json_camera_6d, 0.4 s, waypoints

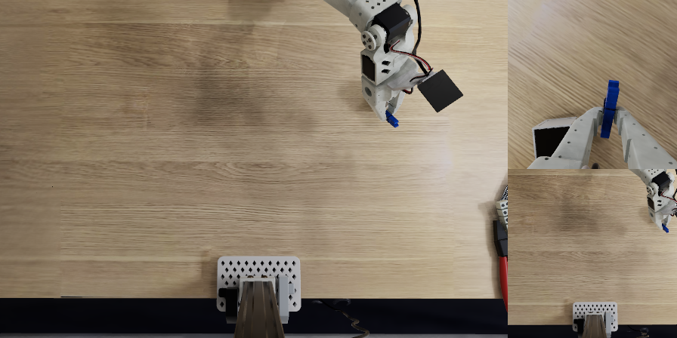R 205 -88 581, 26 53 81, -86 50 -5, 8. Camera 648, -1 -18 -98
{"arm": {"position": [0.205, -0.088, 0.581], "rotation": [0.433, 0.687, -0.584, -0.864, 0.501, -0.052], "gripper": 0.008}}

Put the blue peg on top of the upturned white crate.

{"arm": {"position": [0.216, -0.120, 0.589], "rotation": [0.503, 0.664, -0.553, -0.821, 0.567, -0.066], "gripper": 0.000}}
